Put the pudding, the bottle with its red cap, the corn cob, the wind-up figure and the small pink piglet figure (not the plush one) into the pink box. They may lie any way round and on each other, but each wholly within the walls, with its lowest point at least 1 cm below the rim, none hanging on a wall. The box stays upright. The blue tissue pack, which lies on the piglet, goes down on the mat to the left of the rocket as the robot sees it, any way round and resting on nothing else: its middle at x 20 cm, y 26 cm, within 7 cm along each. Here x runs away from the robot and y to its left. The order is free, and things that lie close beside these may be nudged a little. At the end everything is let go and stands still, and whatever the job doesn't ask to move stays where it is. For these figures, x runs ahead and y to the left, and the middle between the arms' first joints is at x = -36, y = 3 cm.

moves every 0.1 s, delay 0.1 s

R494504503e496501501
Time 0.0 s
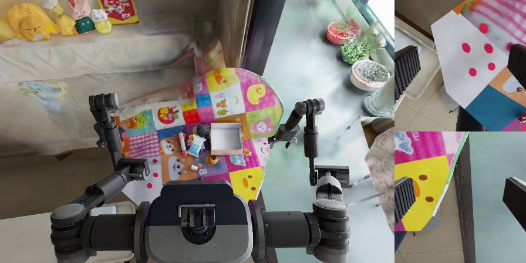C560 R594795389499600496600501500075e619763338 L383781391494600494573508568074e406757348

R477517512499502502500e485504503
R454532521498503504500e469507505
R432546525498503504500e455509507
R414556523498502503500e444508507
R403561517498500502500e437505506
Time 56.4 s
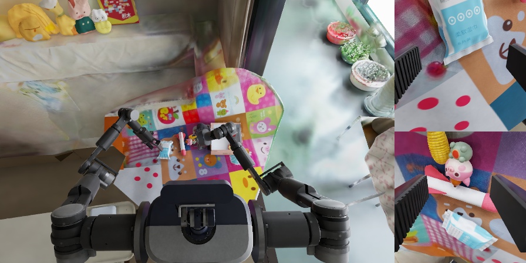C560 R482834423464587534519542411056e566770332 L428837410538591482584458465073e368753350

R495511505
R495513504
R495512504
R495508503
R495509503e501494507
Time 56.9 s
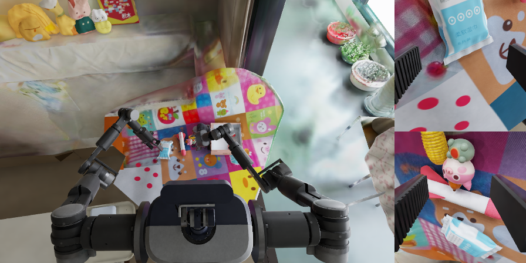C560 R480839425463587534518543411056e565768334 L428837410538591482584458465073e368753350

R495511505e500492509
R496511506
R496512505
R494512505
R494512505
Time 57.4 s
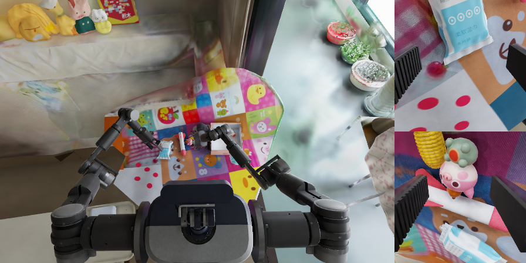C560 R477846427463587534519543412056e562764337 L428837410538591482584458465073e368753350

R494511504
R494511504e495490509
R495509504e496489509
R498507504
R498503502500500500495
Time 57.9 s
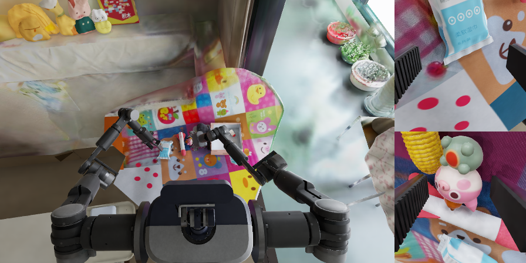C560 R475851430463587534519543412056e559760340 L428837410538591482584458465073e368753350

R499500500500500500495
R500500500500500500495
R500500500500500500491
R501500500500500500495
R500499500500500500491
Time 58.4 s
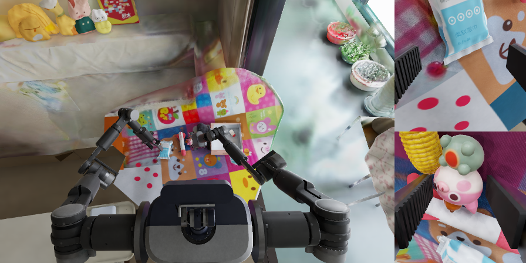C560 R474852430463587534519543412046e558759341 L428837410538591482584458465073e368753350

R500499500500500500491e505497505
R500499500500500500495e505497505
R502499502501500500491
R500500500500500500495
R502495497499500500495
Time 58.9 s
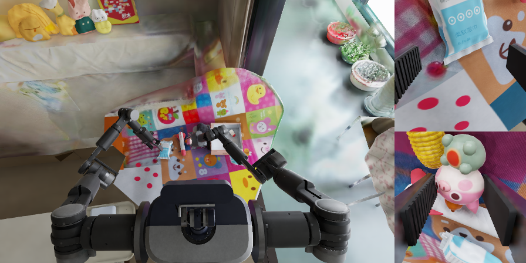C560 R473851430463586534518543412042e559759342 L428837410538591482584458465073e368753350

R504490495500500500495
R505488496501500500505
R505488495
R506488495
R506489495e517502503
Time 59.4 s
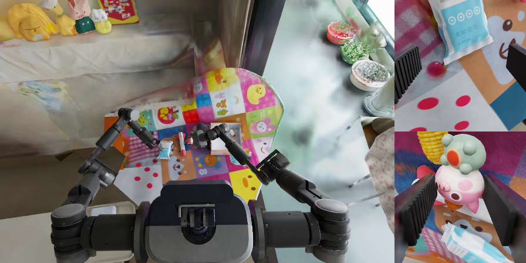C560 R475845428463586534518543412042e564761341 L428837410538591482584458465073e368753350

R504492496e514500505
R505491496
R505489495
R505488495
R506488494
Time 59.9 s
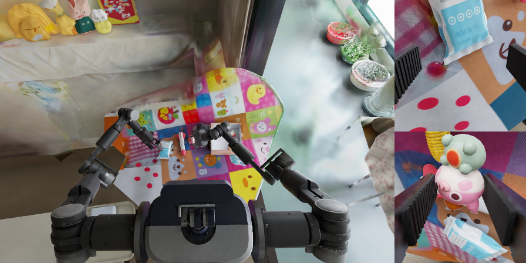C560 R478839426463586535518543412042e570763341 L428837410538591482584458465073e368753350

R505489494
R505489494
R504491495
R503492494
R504490493
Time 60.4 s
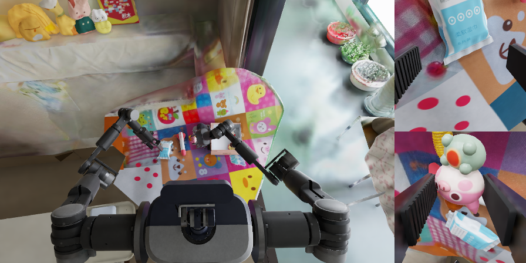C560 R481833424463586535518544412042e574764341 L428837410538591482584458465073e368753350

R505489493
R504489493
R504489493
R504489493e512497504
R504491494e510497504
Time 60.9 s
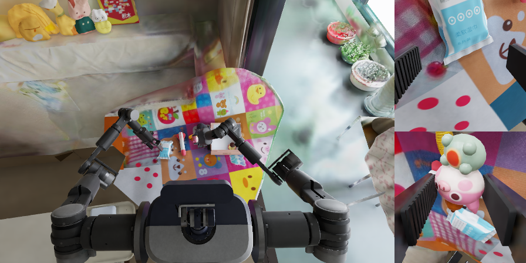C560 R484827421463586535518543412042e578764341 L428837410538591482584458465073e368753350

R502496497
hold
R499501498
R499501497
R499501497
hold
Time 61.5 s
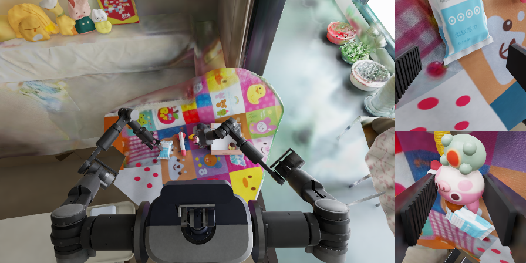C560 R484826420463586535518543412042e580764342 L428837410538591482584458465073e368753350

hold
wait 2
R509500509499503499500e499498502
R534500531496513497500e495492508
R563500550491525495500e489485514
R582500551487533494500e485480518
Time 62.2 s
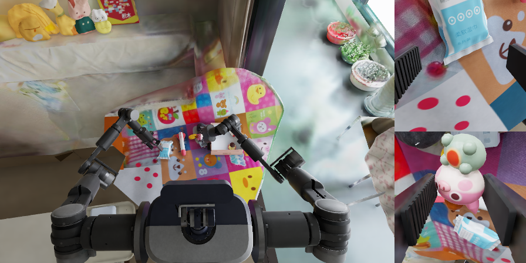C560 R495827428471589535507538408042e579762344 L428837410538591482584458465073e368753350

R588501538483537494500e484475521
R580501516481535496500e484473521
R562500497481531497500e486475518
R541500487483524499500e489478515
R519499488489513500500e494486509
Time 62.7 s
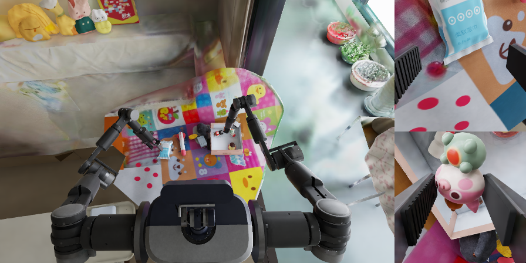C560 R536829438497599513453510413042e572750353 L428837410538591482584458465073e368753350

R506499495496505500500e497495503
hold
hold
hold
hold
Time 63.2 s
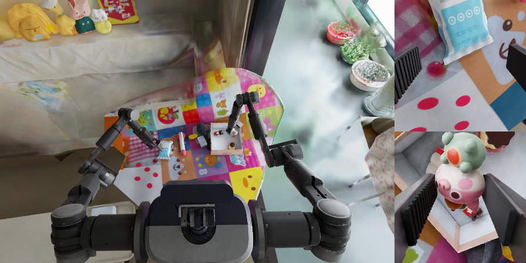C560 R540828436498600506446504416042e571747355 L428837410538591482584458465073e368753350

R499506500
R498512499
R498514498
R497514498
R497515499
R497515499
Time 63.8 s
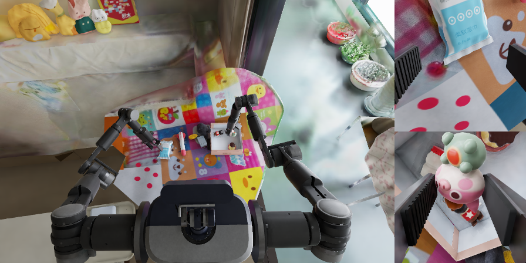C560 R539834436498600507446505416042e570747355 L428837410538591482584458465073e368753350

R498509498
R498509498
R498513499
R498515498
R497514499e501496503
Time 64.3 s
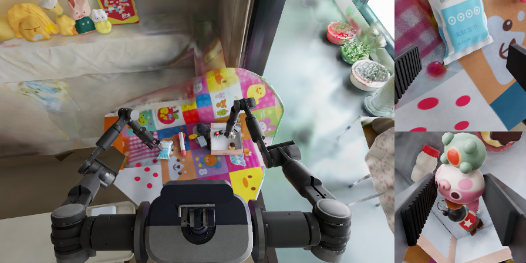C560 R537841436498600507445505416042e569747355 L428837410538591482584458465073e368753350

R497513499500499501500e501495503
R500513499
R500510499
R500508498
R500506500
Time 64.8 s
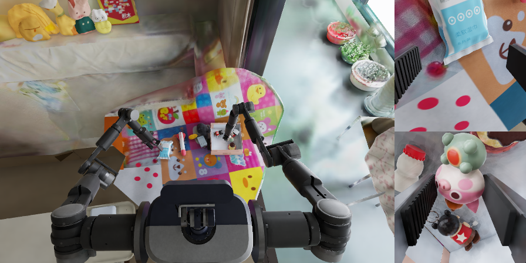C560 R536847435497600506446504416042e568746356 L428837410538591482584458465073e368753350

R500504500499500500514e499494503
R500500500499500500511
R499498501500500500508
hold
R500494500
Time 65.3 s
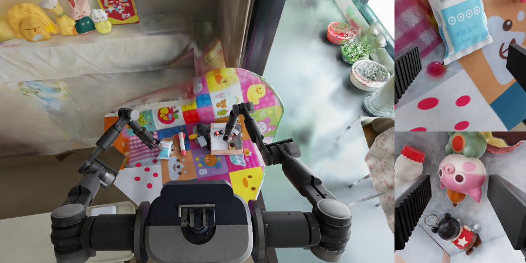C560 R536849435497600505446503416051e568744356 L428837410538591482584458465073e368753350

R500488499
R501486500
R501487499
R501488500
R501488500
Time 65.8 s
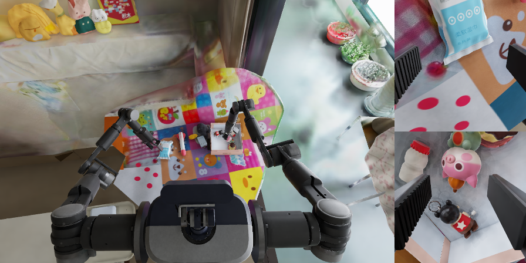C560 R536842435497600506446504416051e569746355 L428837410538591482584458465073e368753350

R500486499e509502500
R500486499e509502500
R504487500
R502491501
R500497501
